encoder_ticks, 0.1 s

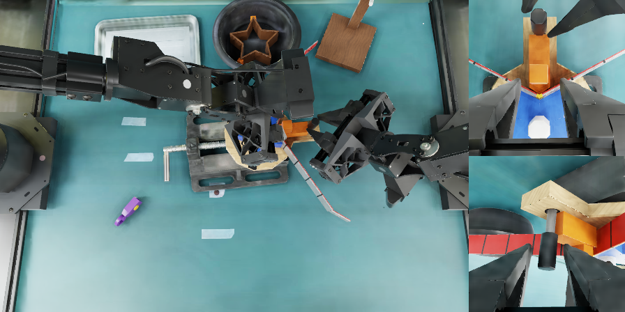R joints 11 -9 49 -58 39 -88, 46 -131 114, 45 48 -75, -78 63 -6, 24. L joints 4 17 9 2 30 -4, 44 -65 119, 6 -56 -82, -99 -10 0, 33. Camera -139 0 674, 23 2 -97, 0 -100 -2
2175,1945,2605,1390,2490,1050,24,2098,2239,2147,2071,2385,2007,33

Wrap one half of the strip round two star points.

2180,1938,2602,1398,2495,1038,29,2094,2125,2252,2074,2377,2000,34
